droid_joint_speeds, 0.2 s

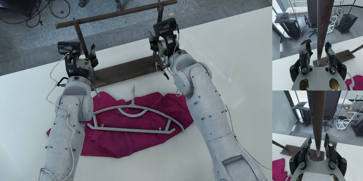R joints -48 -83 84 -64 -82 -8 17, 722 -219 233, 97 17 -16, 17 -99 1, 44. L joints 37 -92 -59 -46 68 5 -5, 730 42 228, 94 -30 -16, -30 -95 2, 45. Camera 237 5 918, 37 -12 -92, -30 -95 0

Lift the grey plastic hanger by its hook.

[0.00, 0.00, 0.00, 0.01, 0.00, 0.00, 0.01, 0.62, 0.01, 0.01, 0.00, -0.01, 0.00, -0.03, 0.01, 0.62]
